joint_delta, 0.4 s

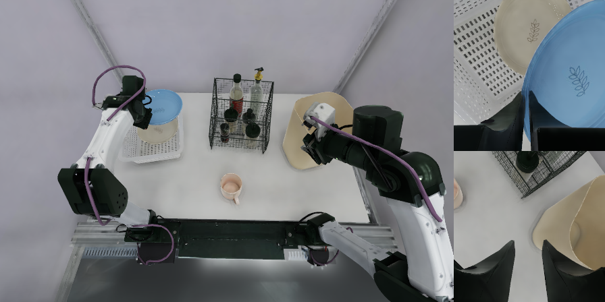R joints 23 54 86 -67 -10 -28, 195 -206 355, 69 48 -54, 69 -65 31, 28. L joints 0 88 83 -53 -24 -71, 378 349 215, 48 43 -77, 88 -29 38, 3. Camera -123 10 837, 51 2 -86, 2 -100 -1

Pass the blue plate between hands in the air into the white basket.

R138512529458397607500 L521600608421431392497
